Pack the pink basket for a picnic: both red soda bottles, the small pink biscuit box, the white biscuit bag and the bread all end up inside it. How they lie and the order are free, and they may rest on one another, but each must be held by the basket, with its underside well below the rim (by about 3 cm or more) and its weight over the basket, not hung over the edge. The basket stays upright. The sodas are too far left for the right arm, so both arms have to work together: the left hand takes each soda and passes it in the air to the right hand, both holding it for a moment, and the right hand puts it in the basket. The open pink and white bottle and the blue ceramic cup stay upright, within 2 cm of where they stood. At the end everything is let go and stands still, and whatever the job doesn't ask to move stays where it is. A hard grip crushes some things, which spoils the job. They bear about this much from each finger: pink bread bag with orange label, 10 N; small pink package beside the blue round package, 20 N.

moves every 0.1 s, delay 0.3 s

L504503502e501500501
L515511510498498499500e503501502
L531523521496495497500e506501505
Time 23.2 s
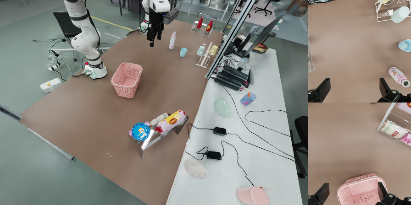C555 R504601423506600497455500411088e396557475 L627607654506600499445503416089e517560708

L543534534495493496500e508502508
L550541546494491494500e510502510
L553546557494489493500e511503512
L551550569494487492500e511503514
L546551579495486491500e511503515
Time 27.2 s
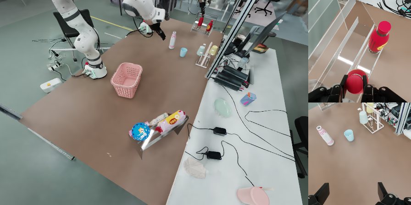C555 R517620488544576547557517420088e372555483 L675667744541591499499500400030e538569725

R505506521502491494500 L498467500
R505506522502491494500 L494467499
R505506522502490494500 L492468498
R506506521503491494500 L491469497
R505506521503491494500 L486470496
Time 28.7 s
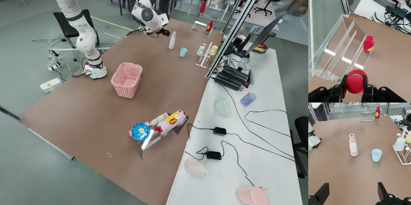C555 R522629516536560572588503453088e384555482 L663626740541591499499500400030e517559724

R501501505501498499500 L494493499
R501500505501497498500 L494494499
R502500505 L496496499
R502501502 L497498499
hold
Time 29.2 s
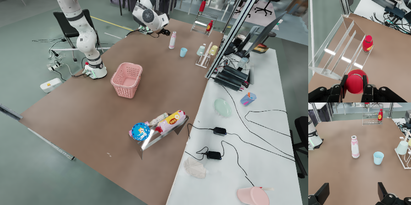C555 R522629519535558573590501456088e385555482 L661623739541591499499500400030e515558724

hold
hold
hold
hold
hold
L502500492e501500499
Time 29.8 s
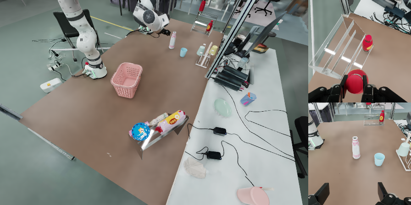C555 R523630520535557574590500457088e386555482 L660622739541591499499500400030e514558724

L505501467499502499490e501500495
L507501432497503498490e501500491
L506503399494504497490e501500486
L498503375493506496490e500500483
L485504354491507497490e498500481
L466504338489507498490e496500479
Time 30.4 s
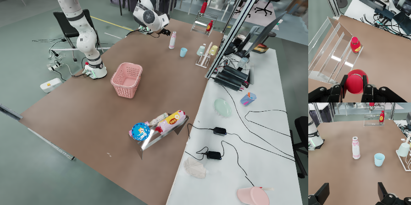C555 R523629520535557574590500457088e386555482 L662622718542590495496497400030e514557721

L446503331488508499490e493500478
L464502405493504499490e496500488
L451502407492505500490e494500488
L423501383489507502490e490500486
L425501390491507502490e491500486
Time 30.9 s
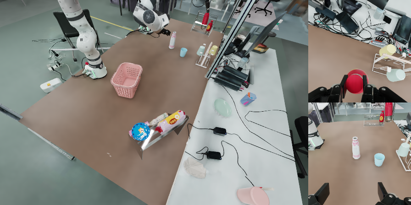C555 R523629520535557574590500457088e386555482 L646623638544586473481479404030e511558711

L423502411492505503490e491500488
L415500421490505504490e490500490
L407501416491508504490e489500489
L408502434493506505490e489500492
L419499452493505506490e491500494
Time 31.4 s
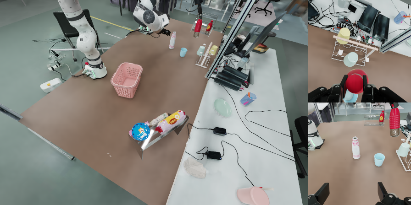C555 R523629520535557574590500457088e386555482 L611624589537582455473464411030e507558705

L411499447493507505490e489500493
L421502462494505505490e491500495
L446500478496502504490e494500496
L410499466495506507490e489500495
L445500481497504504490e494500497
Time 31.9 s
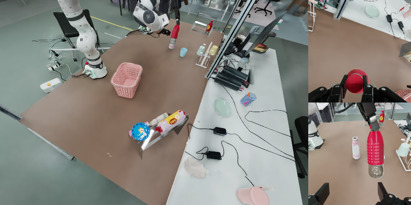C555 R523629520535557574590500457088e386555482 L559624554522577440465449421030e500557700

L501501498e501500499
L505501500
L497500498
hold
L502500499
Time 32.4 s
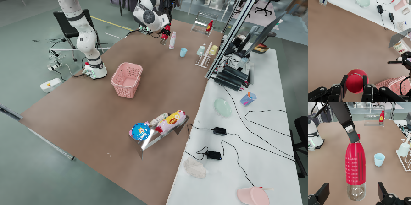C555 R523629520535557574590500457088e386555482 L536624545515575435464443426030e497557699

hold
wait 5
R504507509
R507514519
R510519525499500500493
R510517523499500500493
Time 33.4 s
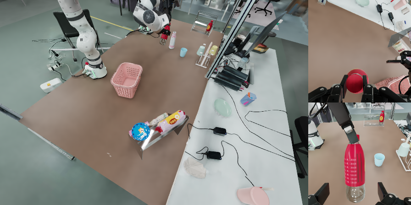C555 R523630520535557574590500457088e387555483 L536624545514575435465443426030e497558698

R509513519500500500491
R509514518
R509513516500500500492
R508511515500500499495
R504505508500501499460
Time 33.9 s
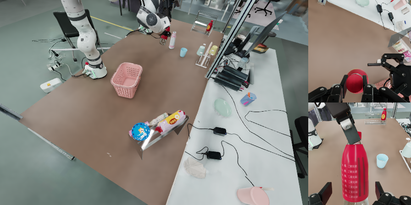C555 R527638531534558574591500458079e393556485 L536624545514575435464443426030e497558698

R501501502500501500460
R499498499500500500460
R499499499500500500460
R499500499500500500460
R499500500500500500460
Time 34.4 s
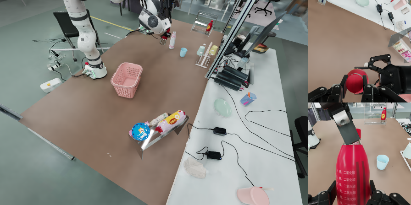C555 R530642536535557574590500457059e397557486 L536624545514575435464443426030e497558698

R499500500500500500460
R499500500
R499500500
R499499500
R499499500
R499499499 L500500501500500500540
L500500501500500500540
L500500501500500500540
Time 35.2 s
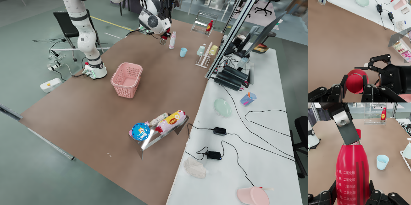C555 R530642536535557574590500457057e397557486 L536624545514575435464443426030e497558698

L500499501500500500540
L498489510500500500540
L496480518500500500532
L496478522500499500524
L497489513500499500515
